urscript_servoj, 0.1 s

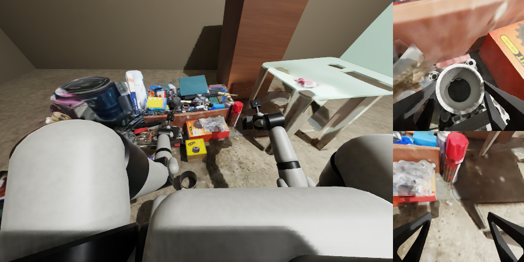R joints 3 17 2 -124 5 68 -1, 586 -261 249, 73 -10 -67, 4 -98 19, 89. L joints -13 -9 19 -62 -26 22 -26, 676 211 92, 74 -16 -66, -21 -98 0, 69. Torso joints 11. Base. Camera 63 62 727, 69 -2 -73, -2 -100 1
servoj([0.0567, 0.3006, 0.0299, -2.1598, 0.0815, 1.1950, -0.0198]) # right
rq_move(2) # right
servoj([-0.2189, -0.1535, 0.3262, -1.0756, -0.4573, 0.3794, -0.4453]) # left
rq_move(60) # left
set_torso([0.011])
set_base([0.000, 0.000, 0.0000])

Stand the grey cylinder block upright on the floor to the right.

servoj([-0.2614, -0.1505, 0.3436, -1.0137, -0.4465, 0.3478, -0.4387]) # left
rq_move(177) # left
set_base([0.000, 0.000, 0.0015])
